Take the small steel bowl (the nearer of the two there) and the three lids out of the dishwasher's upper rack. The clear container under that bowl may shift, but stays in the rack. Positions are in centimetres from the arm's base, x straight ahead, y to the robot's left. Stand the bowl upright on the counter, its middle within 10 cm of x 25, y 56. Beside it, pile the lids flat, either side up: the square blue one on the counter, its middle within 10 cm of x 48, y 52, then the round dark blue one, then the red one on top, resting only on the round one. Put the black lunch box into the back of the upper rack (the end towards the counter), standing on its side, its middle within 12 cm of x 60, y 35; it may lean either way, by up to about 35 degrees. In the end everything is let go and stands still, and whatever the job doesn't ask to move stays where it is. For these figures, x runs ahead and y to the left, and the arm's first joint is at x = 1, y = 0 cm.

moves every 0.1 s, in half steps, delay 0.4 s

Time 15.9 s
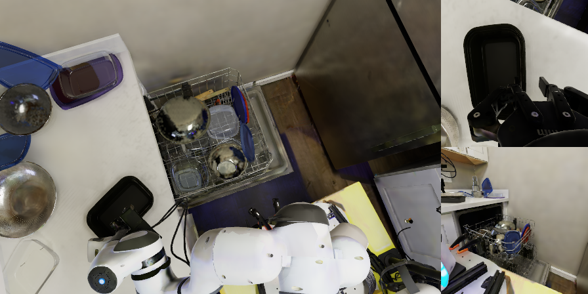C578 R426772233493595530569527433041e541662229

R485530513
R485524510
R486524509
R486524509
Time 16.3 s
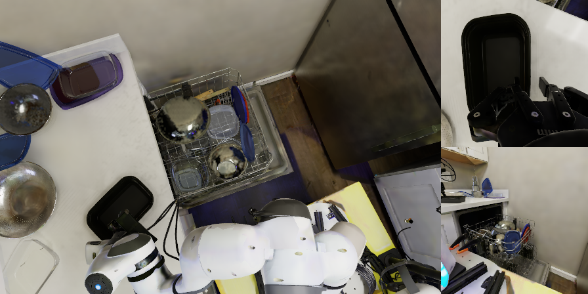C578 R425778237494594533569527433041e536665231

R485524507
R484524505
R482524507
R483520504
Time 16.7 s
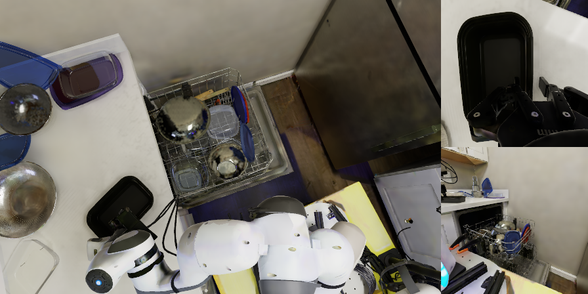C578 R425781238496594533569527433041e534667232

R483514504
R483510501
R483506501
R484506500
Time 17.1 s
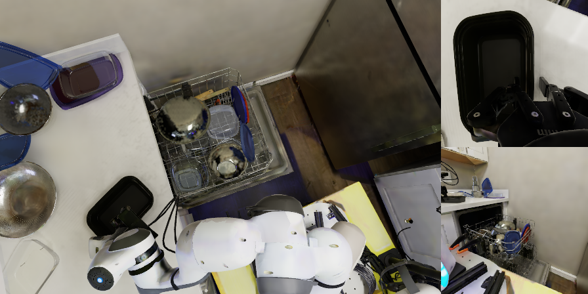C578 R425784239496594533569527433041e533668233

R484506500
R487506500
R490506500
R494502502
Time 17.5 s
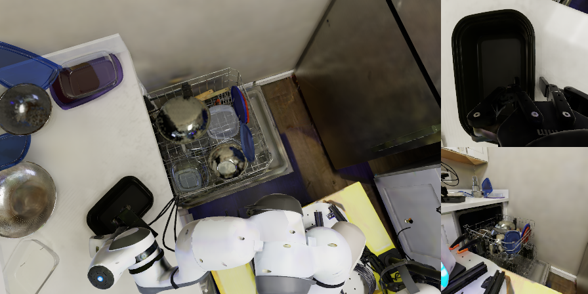C578 R424784239496594533569527433041e532668233

R498500501
hold
hold
hold
